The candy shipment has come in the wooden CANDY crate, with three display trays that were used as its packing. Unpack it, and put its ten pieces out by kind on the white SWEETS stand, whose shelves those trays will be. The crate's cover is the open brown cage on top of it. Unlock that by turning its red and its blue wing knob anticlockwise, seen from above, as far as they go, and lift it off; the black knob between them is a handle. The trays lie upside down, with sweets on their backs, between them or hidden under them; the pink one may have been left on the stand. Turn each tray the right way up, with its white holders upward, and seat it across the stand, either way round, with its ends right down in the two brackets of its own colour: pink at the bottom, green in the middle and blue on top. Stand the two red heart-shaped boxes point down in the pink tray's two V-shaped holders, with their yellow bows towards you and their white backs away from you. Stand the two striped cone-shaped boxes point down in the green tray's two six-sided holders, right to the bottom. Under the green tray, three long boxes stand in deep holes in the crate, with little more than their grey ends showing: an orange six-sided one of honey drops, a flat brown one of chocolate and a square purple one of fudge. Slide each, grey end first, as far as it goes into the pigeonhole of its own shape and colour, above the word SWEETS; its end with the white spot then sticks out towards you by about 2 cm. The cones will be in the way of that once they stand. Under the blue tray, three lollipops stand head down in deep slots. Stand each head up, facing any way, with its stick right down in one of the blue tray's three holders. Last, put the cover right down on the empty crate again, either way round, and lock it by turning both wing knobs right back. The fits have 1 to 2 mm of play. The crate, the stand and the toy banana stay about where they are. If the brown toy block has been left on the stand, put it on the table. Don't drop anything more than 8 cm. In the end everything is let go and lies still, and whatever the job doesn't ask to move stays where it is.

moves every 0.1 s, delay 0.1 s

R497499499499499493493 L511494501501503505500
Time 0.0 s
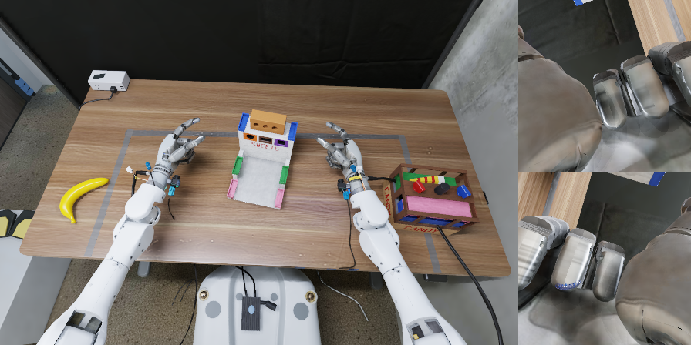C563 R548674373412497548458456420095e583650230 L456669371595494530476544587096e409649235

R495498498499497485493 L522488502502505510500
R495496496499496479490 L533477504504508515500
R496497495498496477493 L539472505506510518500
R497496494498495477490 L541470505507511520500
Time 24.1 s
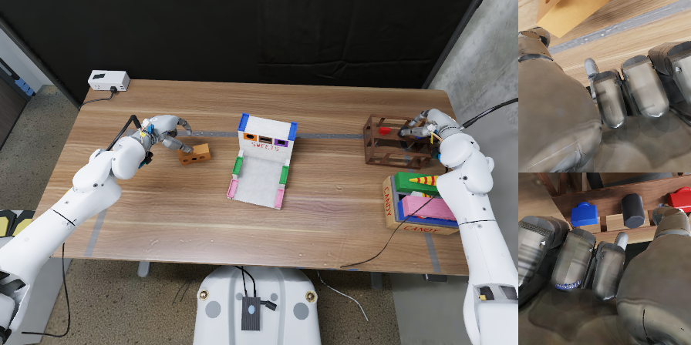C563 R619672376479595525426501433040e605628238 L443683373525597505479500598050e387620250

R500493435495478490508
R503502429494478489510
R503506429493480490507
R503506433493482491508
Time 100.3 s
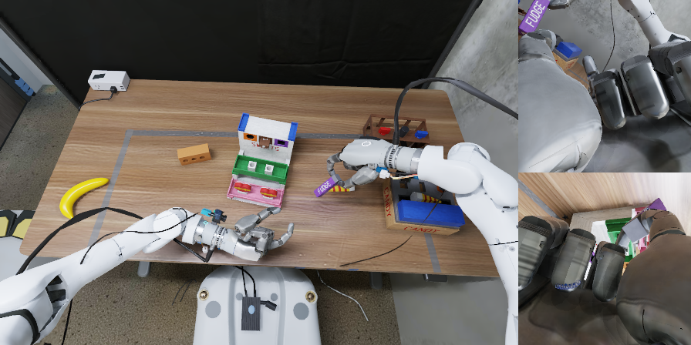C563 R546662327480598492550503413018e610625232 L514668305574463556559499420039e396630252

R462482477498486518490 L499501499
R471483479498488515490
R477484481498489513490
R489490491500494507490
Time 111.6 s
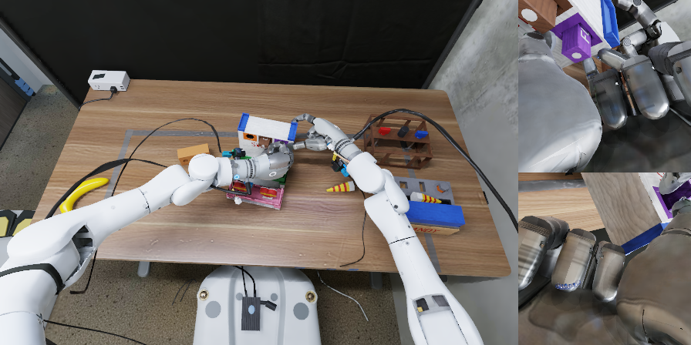C563 R527673372431571516476500403078e585645239 L515680364523521595597485480038e408619272

R526479496499502497500 L499501483
R541486493498503494500 L497503480
R557501489496505490493 L496506476
R564513486495507487493 L495507474
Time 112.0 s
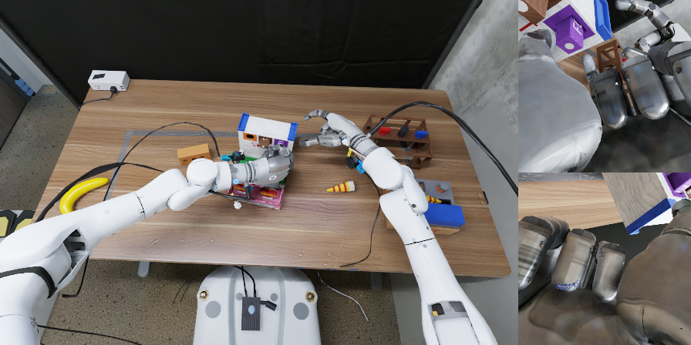C563 R541668370438576517473499404077e592643235 L515678359523520595597484480038e405618270

R568518483494507486492 L497508481
R567518481494507487495 L498507490
R568515481495507487494 L500506494
R567514480495507488495 L501505494
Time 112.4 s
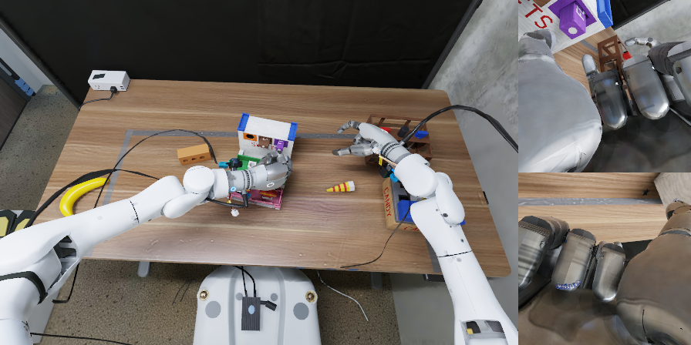C563 R568675362455588515463497407065e601638227 L513679356523520595597485480038e402618268

R568512479494507488494 L502505494
R568511478494506488500 L502505494
R568508477495506488494 L501504495
R568508476495507487495 L501502497
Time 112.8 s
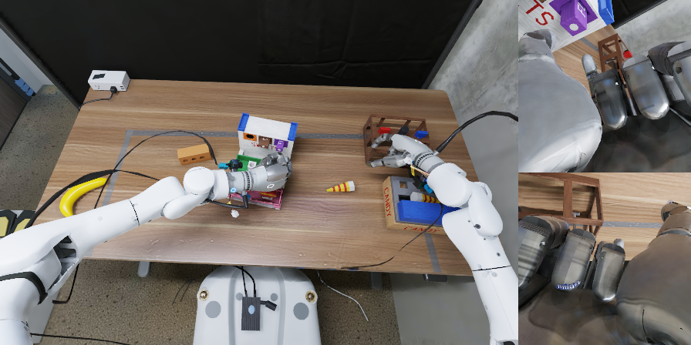C563 R594678354471595512454497411055e609631219 L514679354523521595597485479038e402618268

R568507474494507488494 L500501498
R567505474494506488500
R568503474494506488494
R567502473494506488500
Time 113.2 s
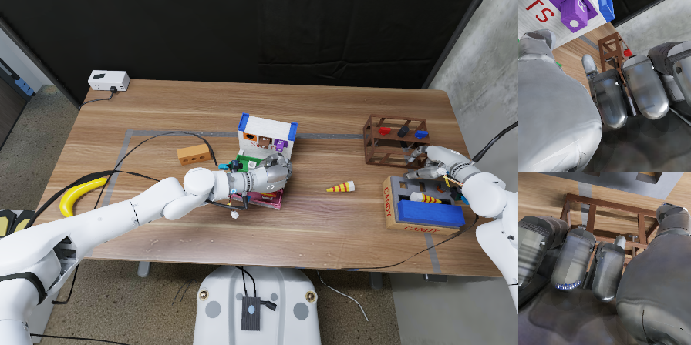C563 R620680343488599506446498416045e614624213 L514680354524521595597485479038e402618268

R562500474495506489495
R556499475496505491500
R531500485497503495500
R512501493
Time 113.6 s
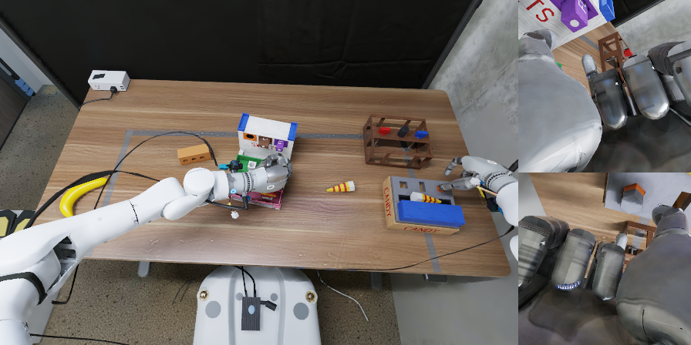C563 R640680335500600501440500420039e617619209 L514680354524521595597485479038e402618268

hold
hold
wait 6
R499506500 L500496497503502500500
R498513500 L501492493505505500500
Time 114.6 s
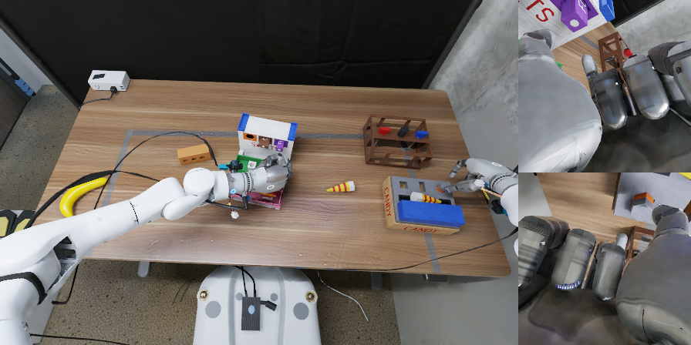C563 R641680334501600500440500420039e617619208 L514679354525519595596485478038e401618267

R498519499 L501483490510509500500
R499520500 L501476490514513500500
R500515500 L499472489516515500500
R501510501 L496472489518515500500
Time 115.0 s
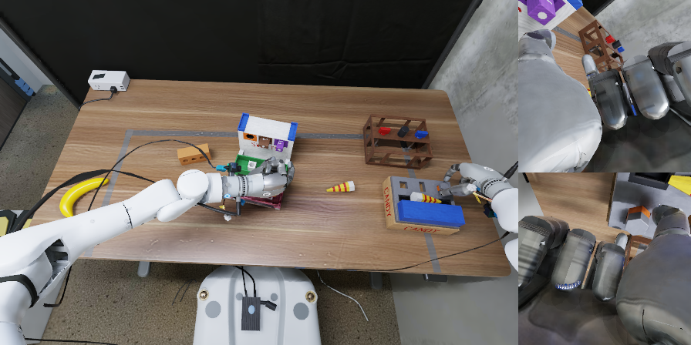C563 R640688334500600500440500420039e616621209 L516671347543502590590491458038e399617266

R501504501501501500492 L493475486518515500500
R501502501501501500492 L492478484517515500500
R500501500500500500476 L490480482517515500500
R500501500500500500479 L488481481518515500500
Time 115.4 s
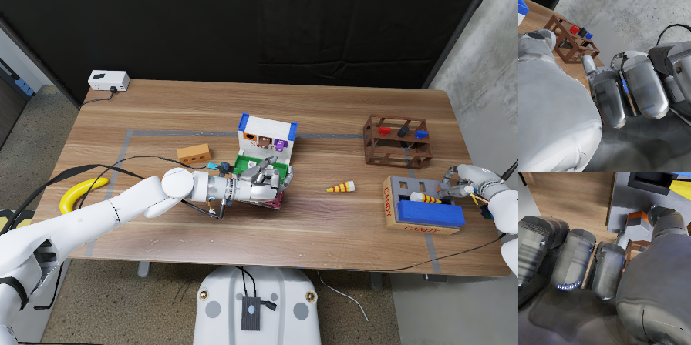C563 R640688334501600501440501420020e616622209 L514661338563480575577503437038e396615265

R500501500500500500491 L486484480518515500500
R501501500500500500491 L484486479517515500500
R501501500500500500491 L482489478517516500500
L480491477518516500500
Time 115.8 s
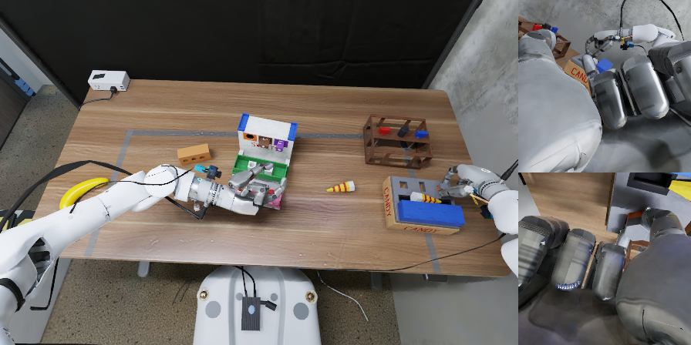C563 R640688334501600501440501420020e616621209 L508655327578463550560521423038e396615265

R500490500 L489490483516513500500
R500479500 L498488488513512499500
R500469501 L509486497508507499500
R500467501 L517486507503502499500
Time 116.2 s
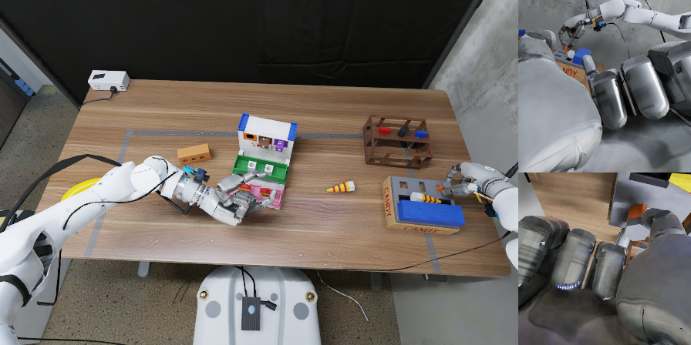C563 R640682334500600500440500420020e617620208 L505653322585456530547535419038e398615267

R499466500 L513488505
R499465500 L507493502
R482465501500499505490 L502497502
R465466502499497509490 L502497501
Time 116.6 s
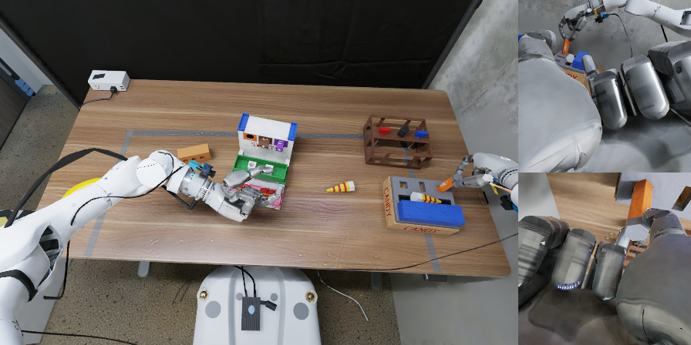C563 R638670333497600499440498420020e618617208 L508650322584455529547535419038e399614268

R449466503498496512490 L501498502
R443464504498495514490 L501497502
R436471504499494516490 L501497501
R435478504499495517490
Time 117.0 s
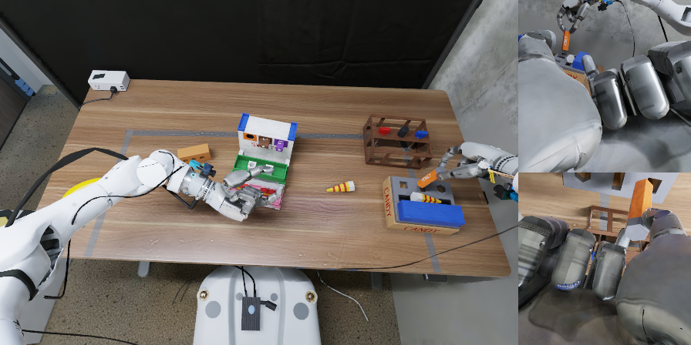C563 R616658334477597495447483417020e618617210 L508650323584455529547535419038e400614269

R432489501498495517490
R432493500498494517490
R431493499498494518490
R431491498498494518490
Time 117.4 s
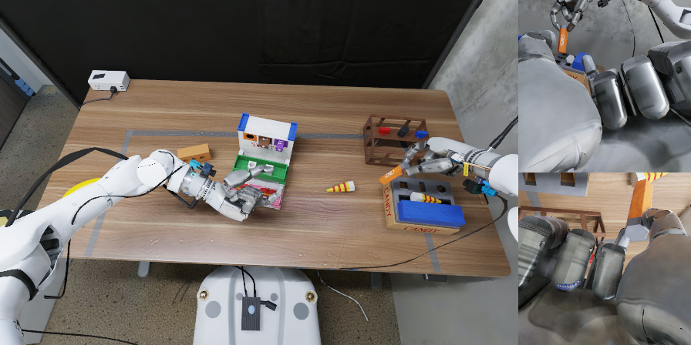C563 R589656334454588489459468415020e616621215 L509650323584455529547535419038e400614269

R431486497498494519490
R432484496497494519490
R433480496497494519490
R433477496498494519490
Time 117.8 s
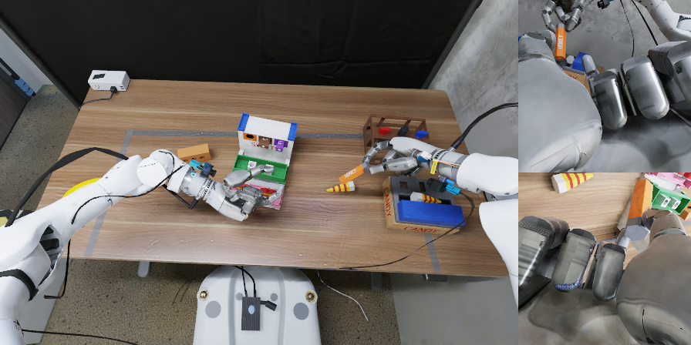C563 R562651333433572481476455414020e610629220 L509650323584455529547535419038e400614269

R436473495498494519490 Le500495503
R438471494498494519490 Le500495503
R447472495498495517490
R456474495499496515490
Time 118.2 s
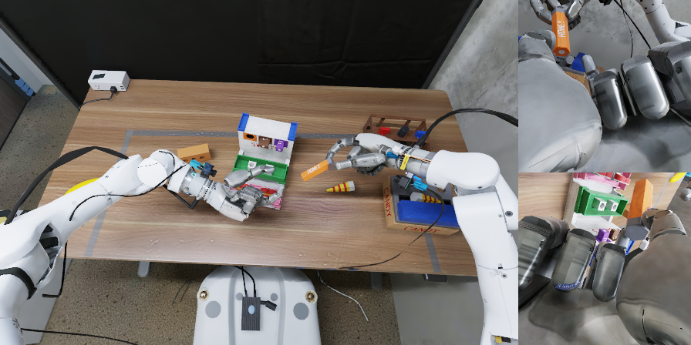C563 R537642331418551473495447415020e604636226 L509649323584454529547535419038e400613269

R476483498500498508490 L499503500
R492493499 L499502500
R499497501
R499498500
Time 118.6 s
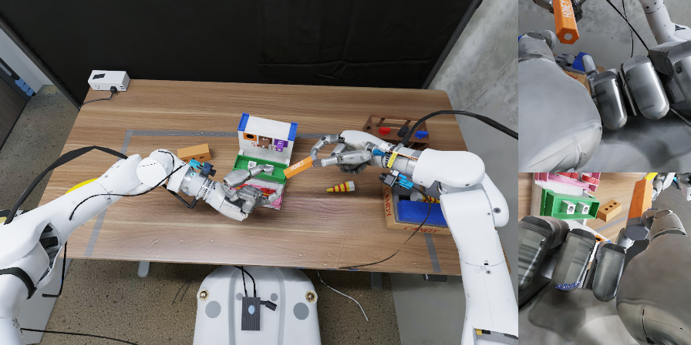C563 R532638330416546472500447415020e600639228 L508650323584455529547535419038e400613269

R500498500
R500498500
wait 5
L507499503
L514498505501502500500
L519494506
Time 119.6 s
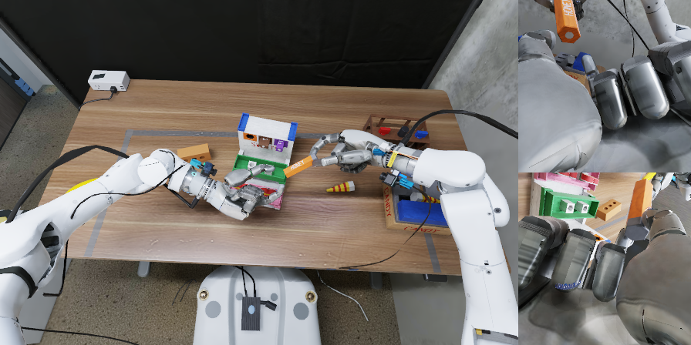C563 R532638330416546472500447415020e600639228 L510650324585455528546536419038e401613270

L521491506
L516492504
L510494503
L505497501500501500491
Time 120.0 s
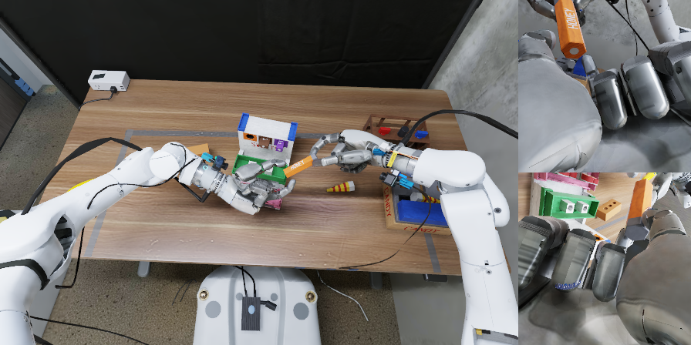C563 R532638330416546472500447415020e600639228 L516647326585454527546536419038e405613273

L502499501500500500491
L501500500500500500475
L501500499500500500478
L501500499500500500490
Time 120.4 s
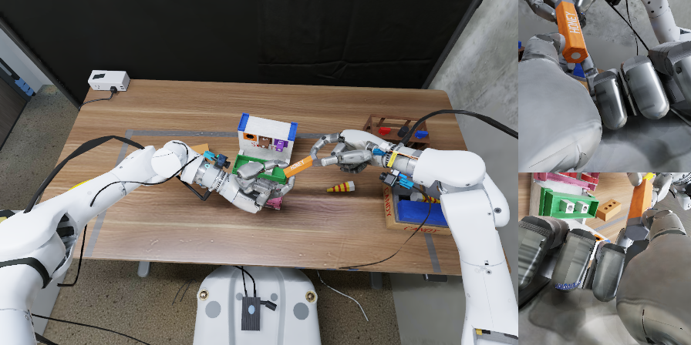C563 R532638330416546472500447415020e600639228 L517647326585454527546536419021e406612274

L501500499500500500490e500495502
L500500499500500500491e500495503
hold
R500500500500500500521
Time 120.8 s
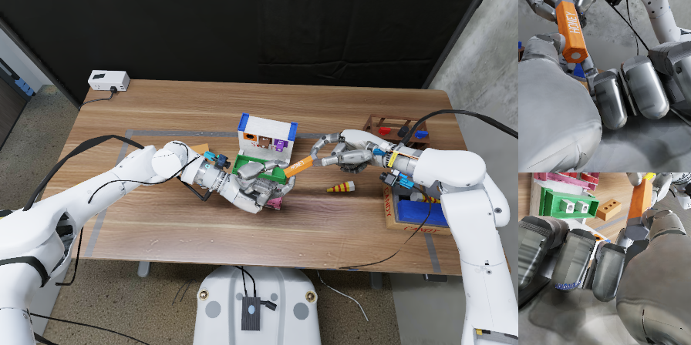C563 R532638330416546472500447415020e600639228 L517647326585454528546536419021e405612274

R500500500500500500521
R500500500500500500512
hold
R509496503
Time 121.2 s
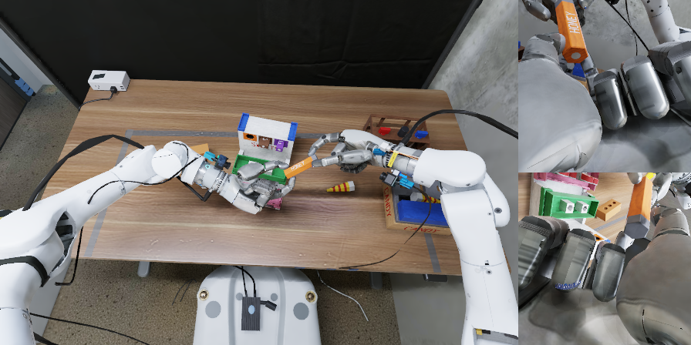C563 R532638330416546472500447415035e601638228 L517647326585454527545536418021e405612274

R517491507
R524488510
R525487510
R513487514503501497500 L501504505498494503490
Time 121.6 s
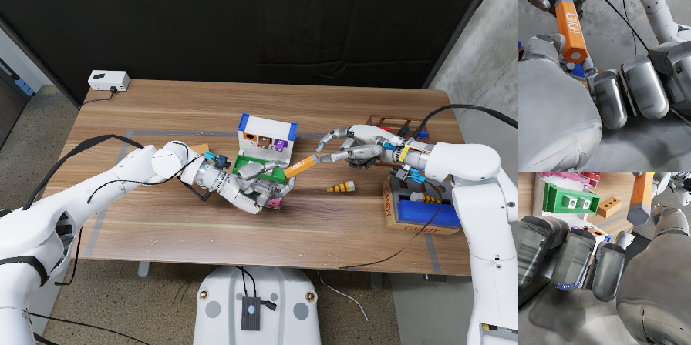C563 R539634332416545471501447415035e602636231 L517647326585454527545536419021e404611273

R501487518506502494500 L502509509496488505490
R491497528510502489509 L498512508495484507490
R487507537514502486509 L494515509494481508490
R485527540515502485514 L488517507494480508490
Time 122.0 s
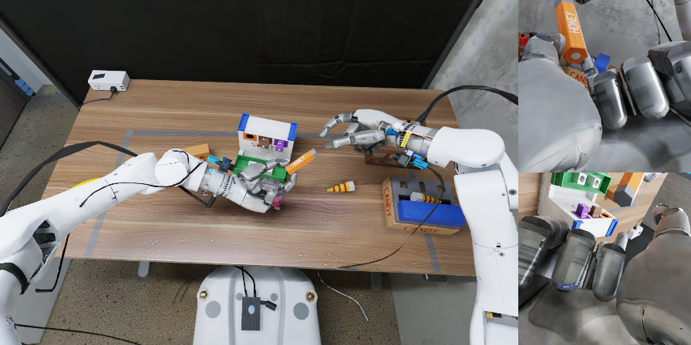C563 R537633344423560481491460409043e602634236 L518652331580465549560536428021e396608269

R486545540514503484511 L484517507495479508490
R485556539513502484517 L479519504494479509490
R485556539513502485514 L475519501494479509490
R486553538513503485517 L469520499493478509490
